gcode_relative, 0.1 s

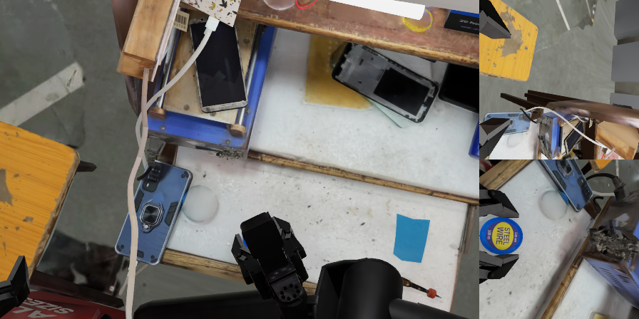R 244 -23 15, 58 18 -79, 34 -94 3, 57. L 252 333 229, 78 -20 -60, -24 -97 2, 107. Camera 196 13 995, 18 -2 -98, -10 -100 0

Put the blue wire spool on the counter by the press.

T1 G91 G1 X7.0 Y-2.4 Z14.0 A0.2 B0.3 C-0.1 S15.8
